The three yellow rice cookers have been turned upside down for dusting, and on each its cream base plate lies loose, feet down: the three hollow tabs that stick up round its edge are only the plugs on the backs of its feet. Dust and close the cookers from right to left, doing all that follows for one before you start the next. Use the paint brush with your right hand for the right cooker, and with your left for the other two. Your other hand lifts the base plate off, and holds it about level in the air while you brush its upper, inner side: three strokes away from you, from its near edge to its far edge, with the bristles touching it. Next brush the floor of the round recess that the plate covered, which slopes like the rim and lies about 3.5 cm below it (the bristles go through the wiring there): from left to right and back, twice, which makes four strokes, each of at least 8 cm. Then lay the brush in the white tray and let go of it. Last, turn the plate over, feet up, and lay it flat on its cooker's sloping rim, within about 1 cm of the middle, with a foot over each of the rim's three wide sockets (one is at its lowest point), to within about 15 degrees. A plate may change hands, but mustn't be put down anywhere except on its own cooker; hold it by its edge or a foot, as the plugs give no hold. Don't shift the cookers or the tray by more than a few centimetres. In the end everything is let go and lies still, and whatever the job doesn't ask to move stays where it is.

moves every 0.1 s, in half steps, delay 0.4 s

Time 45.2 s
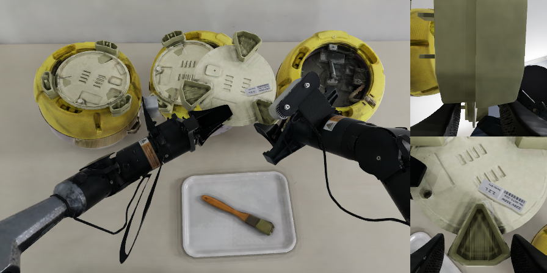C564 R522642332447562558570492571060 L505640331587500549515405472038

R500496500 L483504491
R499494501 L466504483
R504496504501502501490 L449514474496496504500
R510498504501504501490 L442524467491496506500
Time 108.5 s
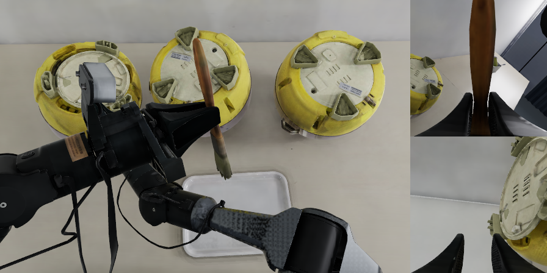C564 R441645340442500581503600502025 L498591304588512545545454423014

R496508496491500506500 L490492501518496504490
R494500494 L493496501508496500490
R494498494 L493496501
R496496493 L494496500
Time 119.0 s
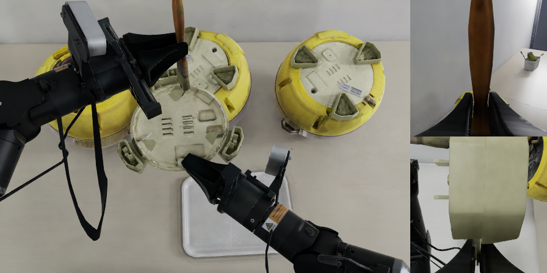C564 R487625304421500562500600500004 L488594331587506549549502413014

R499506499 L495550463496494501490
R500504500 L499550490499494501490
L500546503
L498528516
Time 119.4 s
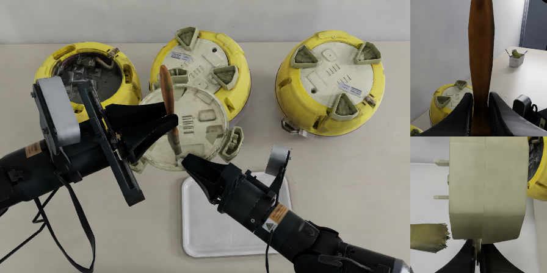C564 R487625304421500562500600500004 L486595304589506546546502411014

L501514524
R503496503 L503508558
R503496503 L506506589497502503490
R503496503 L508504620
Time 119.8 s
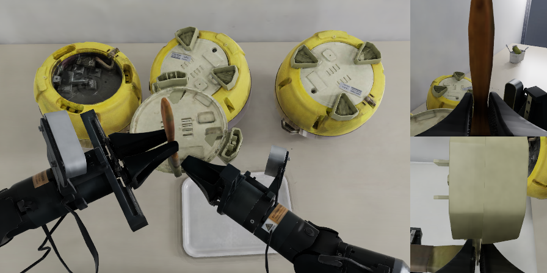C564 R487626304421501561501600499004 L485602301588507547548501412014

R501494501 L508502634
R501496501 L507500630
R501494501 L505500620
R500494500 L505504588503502500490
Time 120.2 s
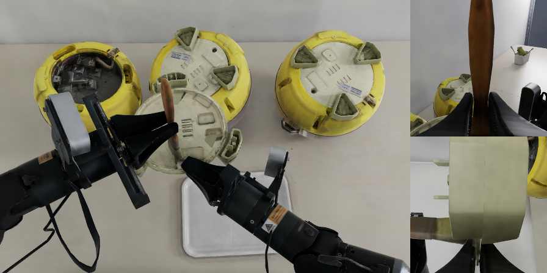C564 R487626303421502561501600498004 L485603310587506549549502413014

R500494500 L506504558
R500494500 L504472530
R500496500 L503442514
L496442465
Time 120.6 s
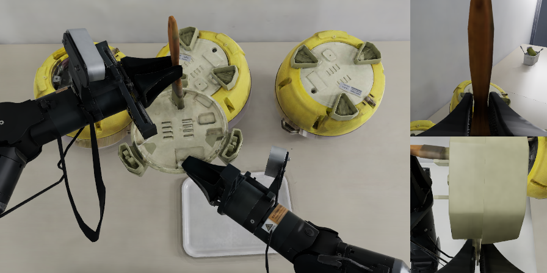C564 R487627304421502561501600498004 L486603332587508549549501413014

R499504499 L491458422
R499506499 L486482368
R499506499 L485496333
R499504499 L485514341496504501490
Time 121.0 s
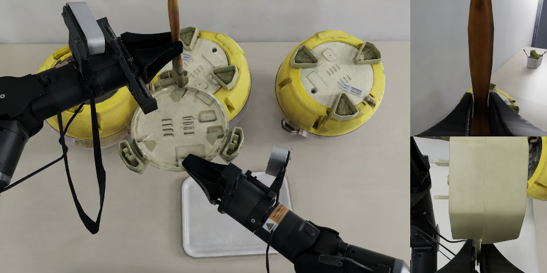C564 R487625304421500562500600500004 L486599338587506549549502413014

R499504499 L486522365
R499504499 L491540422
R499504499 L498552460
L499552490
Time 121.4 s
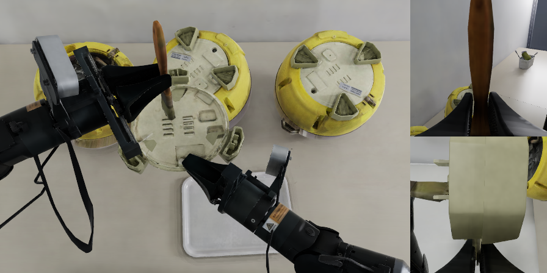C564 R487625304421500562500600500004 L483593320587506549549503413014

L500548503
L500526514
L503512523
R501496501 L503506558
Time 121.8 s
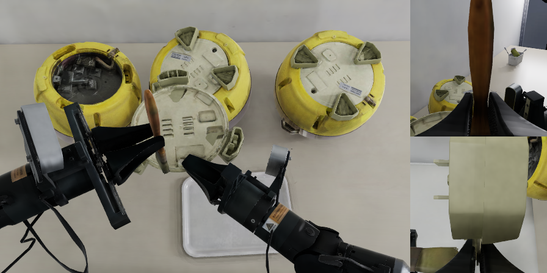C564 R487625304421501561500600500004 L481599300588506547546502411014

R500496503 L504506591
R500496503 L505504620
R501496501 L507502636
R500496500 L505500632
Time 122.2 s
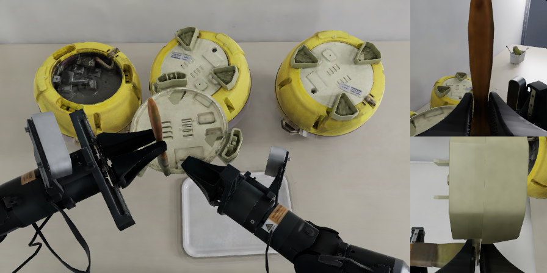C564 R487626303421502561502600499004 L481603302588506547547503412014

L505502623
R500496500 L504504591
R500496500 L505504559
L502474531
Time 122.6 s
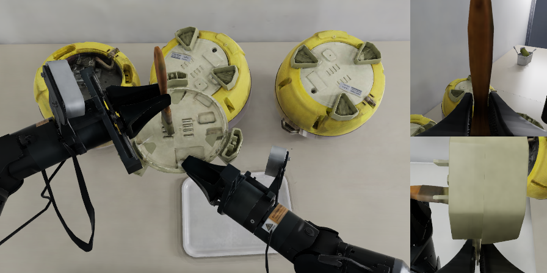C564 R487626304421502561501600499004 L482603322588506548548501412014

L501446516
L501454504
R500506500 L501476499
R499506499
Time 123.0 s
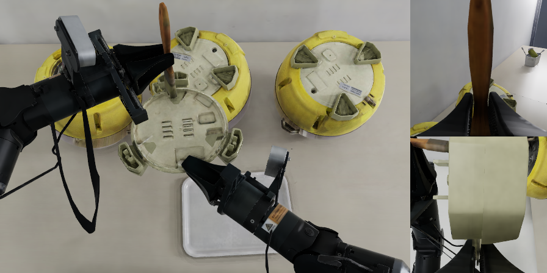C564 R487626304421501561501600498004 L482603337587506548548501412014

R499506499 L503504503
R500506500 L503504503
R500506500 L501504504
R500506500 L503504503
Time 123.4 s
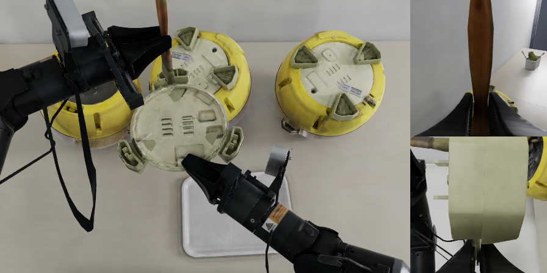C564 R487625304421500562500600500004 L482596338587506548548502412014

R500504500
hold
hold
hold
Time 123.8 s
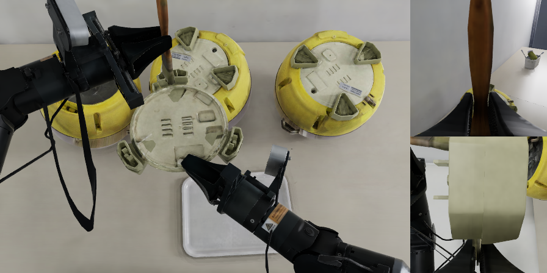C564 R487625304421500561500600500004 L482596338588507548548501412014

hold
L484498504496488501490
L466498508487476504490
L436498518482454504490
L411496529479438504490
L386506547484424504490
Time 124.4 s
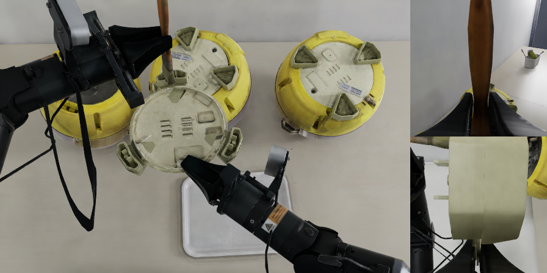C564 R487625304421501561501600499004 L482596338588507548548501412014

L373520559489416506490
L375544572500420511490
L382562579505428517490
L394572581514442526490
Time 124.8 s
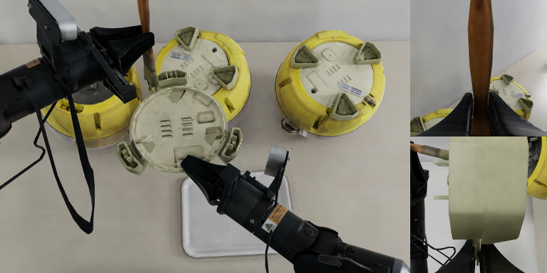C564 R487625304421501561501600499004 L473597341574517565567494426014

L406572581518450530490
L410570579521460530490
L413562577522468529490
L414554567522480523490
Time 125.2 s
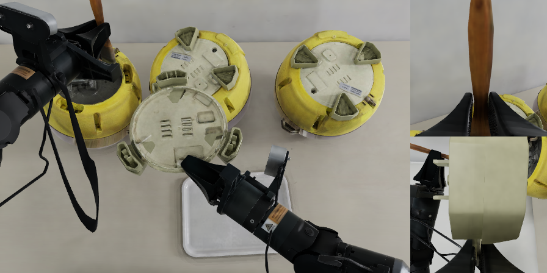C564 R487625304421501561500600499004 L453606352538524589592499461014

L416544557522484517490
L443526536517494512490
L457524525511502506490
L460528519508504503490
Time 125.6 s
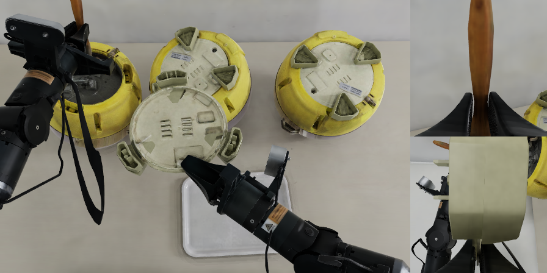C564 R487625304421501561500600499004 L438620366514521597597517483014

L463534516506504500490
L466538514503504497490
L483522505
L496508501
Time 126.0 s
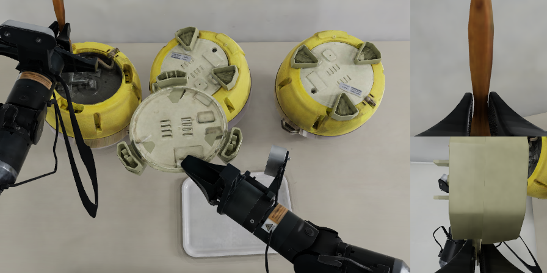C564 R487625304421501561500600499004 L427626373506515599597524490014

L504498499
L506496497
L506496497
L506498497
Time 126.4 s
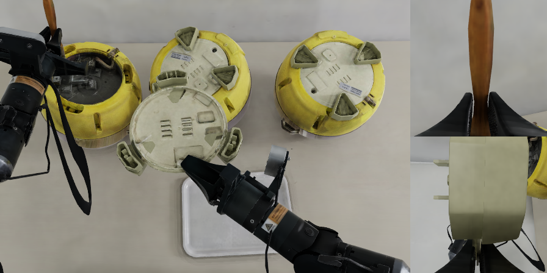C564 R487625304421501561500600499004 L421632375506515599597523490014

L503498497
hold
hold
hold
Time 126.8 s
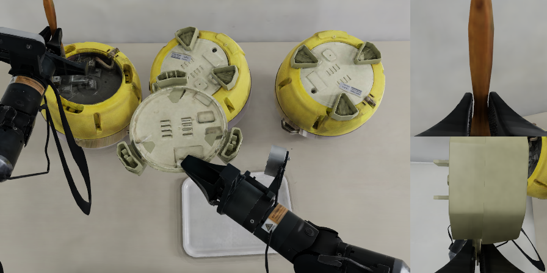C564 R487625304421501561500600499004 L421632375507515599597523490014

hold
L497512500
L494524503
L489546503499502501490
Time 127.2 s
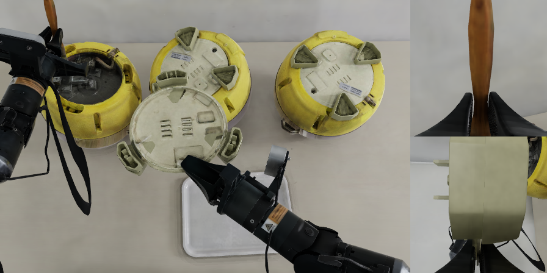C564 R487625304421501561500600499004 L421632375508514599597523489014

L486562503
L484564501
L486558500
L487546501
L489538503
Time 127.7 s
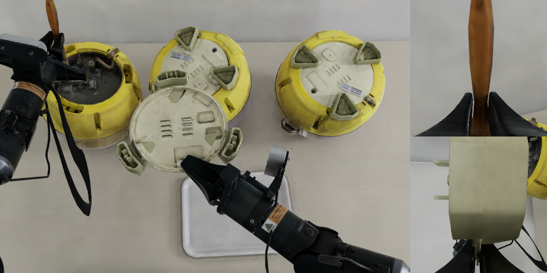C564 R487625304421501561500600499004 L420636375509514599596524488014

L503524503
L516516502
L541522499
L565526498499500499490
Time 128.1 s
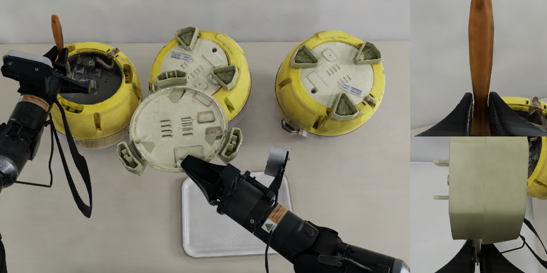C564 R487625304421501561500600499004 L419646374510515598596524487014

L582530498
L586532497
L581530497
L574530498
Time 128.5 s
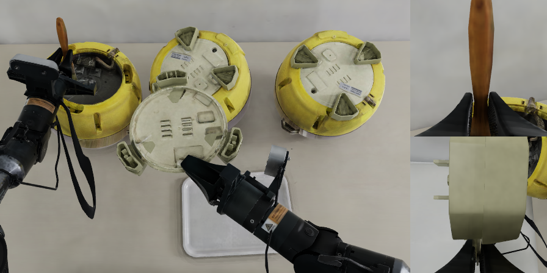C564 R487625304421501561500600499004 L422647374509513599596524488014

L552524499
L535520499497496500490
L507514502496494501490
L486510503496496501490
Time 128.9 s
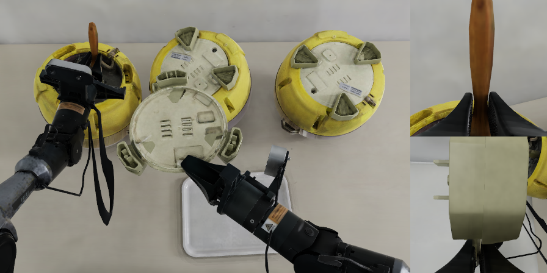C564 R487625304421501561500600499004 L435650374510512599596524487014

L459506504496496501490
L435500505494496500490
L419498503494498503490
L414496500494500503490
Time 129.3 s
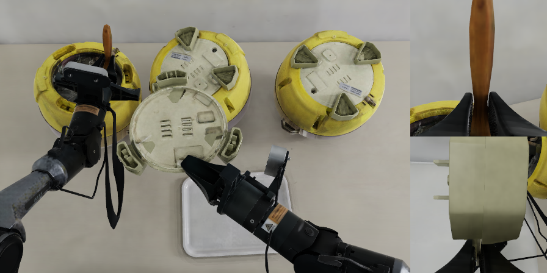C564 R487625304421501561500600499004 L442651374509511599597524489014

L419498500494500503490
L424498499493502501490
L445502501493502501490
L459506501492502500490
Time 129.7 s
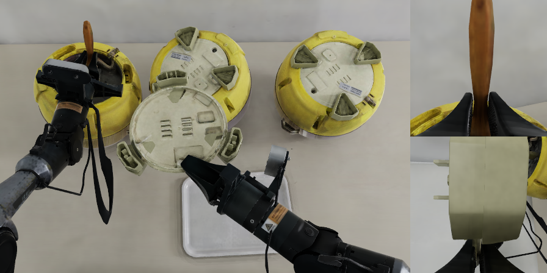C564 R487625304421501561500600499004 L431649375506510599597524491014

L490512501492502500490
L508514500492500500490
L538522499494500500490
L561526499494500500490
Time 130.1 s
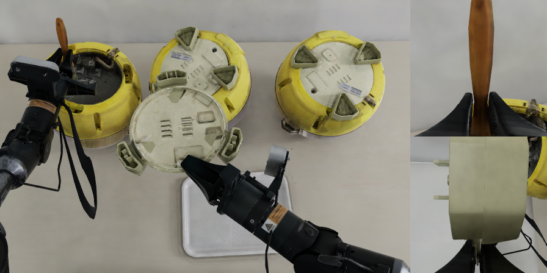C564 R487625304421501561500600499004 L420647375508510599597524490014

L579530498
L586532497
L581530497
L574528498
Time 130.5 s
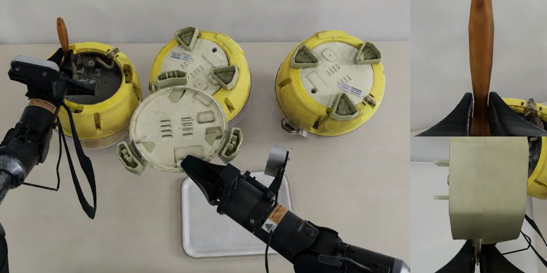C564 R487625304421501561500600499004 L423647374509511599597523488014

L551524498
L535520499497496500490
L507514502
L487510501496496501490
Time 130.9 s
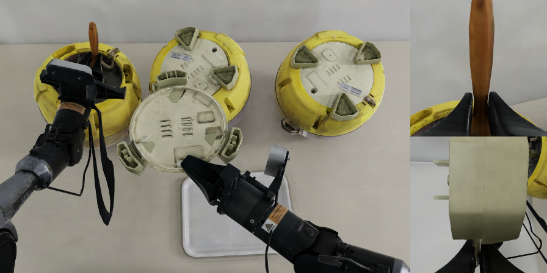C564 R487625304421501561500600499004 L437650374510512599596524487014

L460504502496496501490
L435500505496496501490
L418496502494498503490
L414496500494500503490
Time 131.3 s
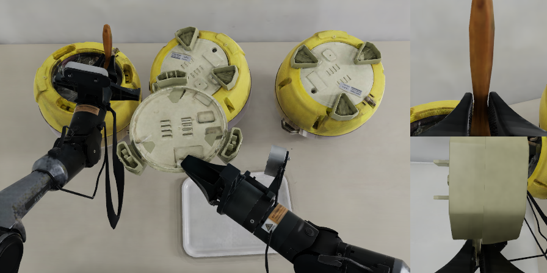C564 R487625304421501561500600499004 L442651374509512599597523489014

L419498500493502501490
L425498500493502501490
L445502501493502501490
L460506499493502501490
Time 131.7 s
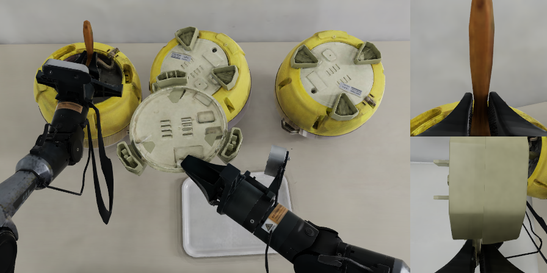C564 R487625304421501561500600499004 L431649375506511599597524492014

L482488501493500501490
L496470501494500500490
L500474503
L500478503
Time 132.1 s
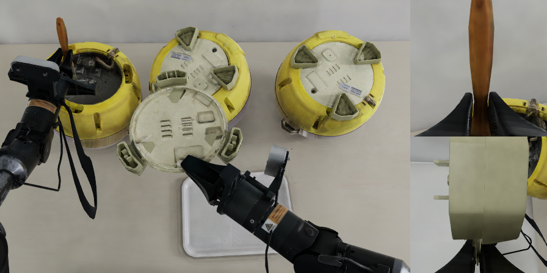C564 R487625304421501561500600499004 L420647375508511599597524490014

L500486503
L499490501
L499488501
L499488501
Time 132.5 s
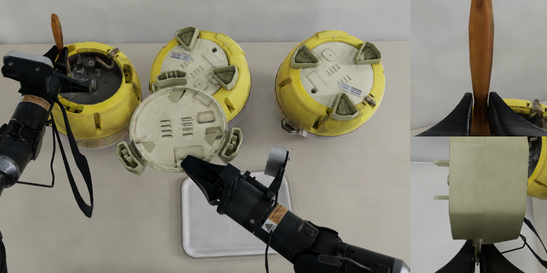C564 R487625304421501561500600499004 L419645375508514599597523489014

L499490501
L500494500
hold
hold
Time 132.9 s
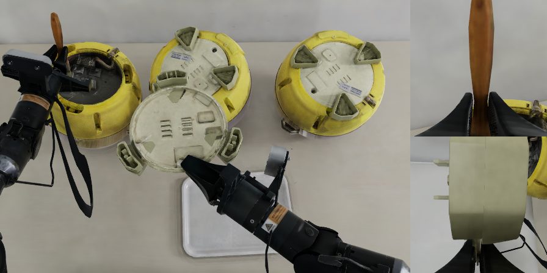C564 R487625304421501561501600499004 L419644375508514599597523489014

hold
L504482501
L508462503
L517434503499500501490
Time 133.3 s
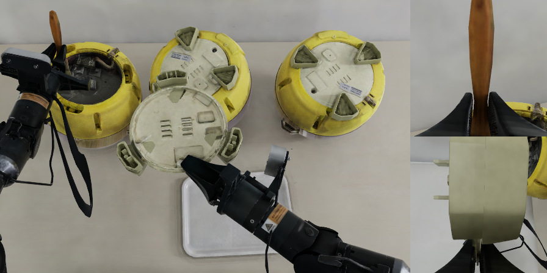C564 R487625304421501561501600499004 L419643375508514599597523489014

R501500501 L524418502
R517504514499508501497 L554444498487502515490
R532506527499514501497 L578474494478504529490
R553506543500522503497 L609520480466510539490
R570504555500526503497 L628548465456514546490
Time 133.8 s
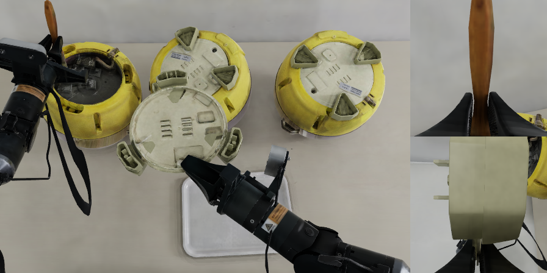C564 R487625304421501561500600499004 L419636375507513599597523490014

R578502558501530504497 L635566444450518540490
R578502555501530504497 L634572428449520533490
R580500551501530504497 L630570413446516511490
R583498551503532506497 L626564403444512494490
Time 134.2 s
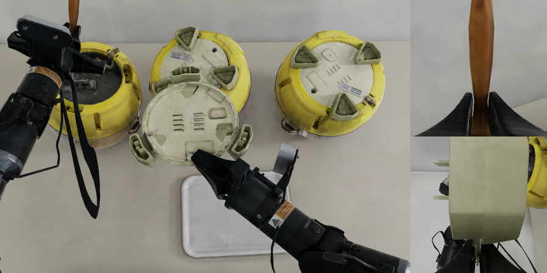C564 R492627308425501566500600498004 L434631374508526596592536482014

R584498549504532504497 L623566397439502478490
R586498548504532504497 L624570396435494468490
R580500542503530503497 L623588400435494474490
R573502538501528504497 L620604405435496482490
